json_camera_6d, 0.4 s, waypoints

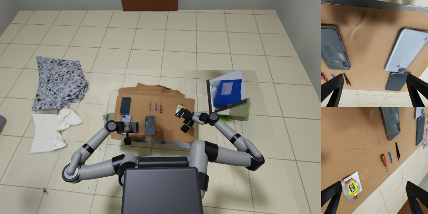R 139 78 1171, -57 13 81, -71 -58 -41, 85. L -206 148 1181, 5 17 98, -100 3 4, 82. Camera 1226, -2 -49 -87
{"right": {"position": [0.139, 0.078, 1.171], "rotation": [-0.418, 0.806, -0.419, -0.708, -0.578, -0.406], "gripper": 0.085}, "left": {"position": [-0.206, 0.148, 1.181], "rotation": [0.022, 0.985, -0.172, -0.999, 0.030, 0.041], "gripper": 0.082}}

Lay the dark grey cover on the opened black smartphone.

{"right": {"position": [0.139, 0.077, 1.171], "rotation": [-0.418, 0.805, -0.420, -0.708, -0.579, -0.405], "gripper": 0.088}, "left": {"position": [-0.207, 0.144, 1.180], "rotation": [0.021, 0.986, -0.168, -0.999, 0.027, 0.035], "gripper": 0.083}}
